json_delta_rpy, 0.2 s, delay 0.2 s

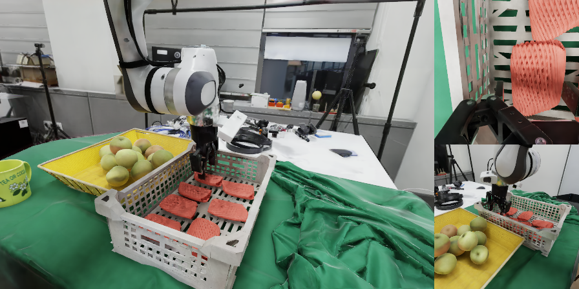R 617 -41 62, 22 -1 -98, -98 -5 -21, 69. Camera 93 -297 357, 86 38 -34, 42 -91 5

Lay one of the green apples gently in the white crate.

{"arm": {"position": {"x": -4.8, "y": 35.3, "z": 31.6}, "rotation": {"roll": 0.2, "pitch": 1.5, "yaw": -1.2}, "grip": 0.89}}
